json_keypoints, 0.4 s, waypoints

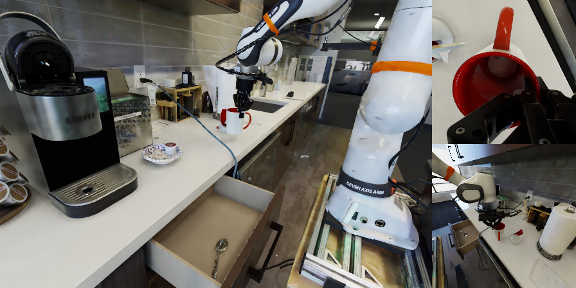R 478 -170 338, 3 -3 -100, -86 50 -4, 10. Camera 72 659 590, 49 -77 -40, -83 -56 6
{"arm": {"points": [473.4, -167.2, 457.9, 490.7, -178.0, 338.7, 464.3, -162.7, 337.4]}}

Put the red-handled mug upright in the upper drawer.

{"arm": {"points": [380.2, -49.1, 473.2, 393.4, -58.0, 353.8, 375.5, -46.9, 352.9]}}
